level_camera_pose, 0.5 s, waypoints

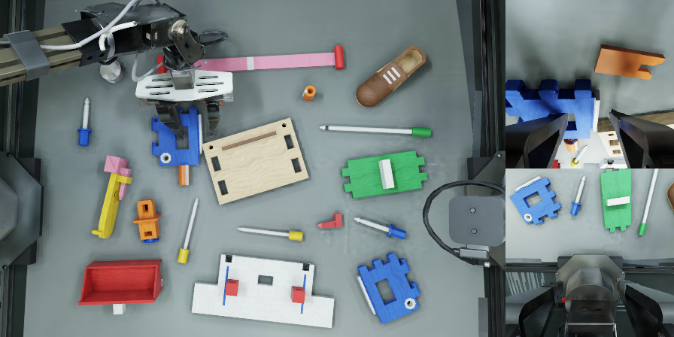R 327 506 -25, 11 99 -1, -1 1 100, 63. L -104 699 114, 4 87 -50, 100 -2 5, 41. Camera 714, -1 100 7, 100 1 0
R582626244511599499499501600063 L474675279504587450600498505041

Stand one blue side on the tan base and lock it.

L474675278504587451600499505000
